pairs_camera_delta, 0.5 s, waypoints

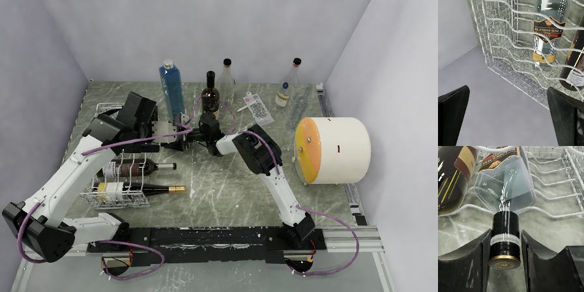R -208 -14 1032, -100 9 -5, -10 -87 49, 29. L -266 -59 811, -6 -16 98, 0 99 16, 86. Camera 931, 4 -52 -85

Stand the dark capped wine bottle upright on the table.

R: position x=+58 y=-11 z=-20 rotation rx=-6.3 ry=-0.2 rz=+1.7 grip=-29 | L: position x=+22 y=+13 z=+50 rotation rx=-6.4 ry=+1.1 rz=-1.1 grip=+1
